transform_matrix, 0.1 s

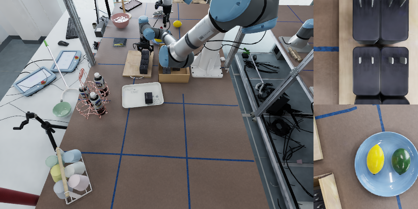R 345 -319 202, 1 1 -100, -26 -97 -1, 87. L 518 -95 52, 0 0 -100, 100 -3 0, 74. Camera 373 1117 1008, 2 -57 -82, -100 -4 0
right matrix: 0.966 -0.258 0.005 0.345 -0.258 -0.966 0.008 -0.319 0.003 -0.009 -1.000 0.202; gripper: 0.087
left matrix: 0.027 1.000 0.002 0.518 1.000 -0.027 0.000 -0.095 0.000 0.002 -1.000 0.052; gripper: 0.074

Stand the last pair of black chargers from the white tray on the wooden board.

right matrix: 0.966 -0.257 0.006 0.345 -0.257 -0.966 0.008 -0.319 0.003 -0.009 -1.000 0.202; gripper: 0.088
left matrix: 0.026 1.000 0.001 0.518 1.000 -0.026 0.000 -0.094 0.000 0.001 -1.000 0.078
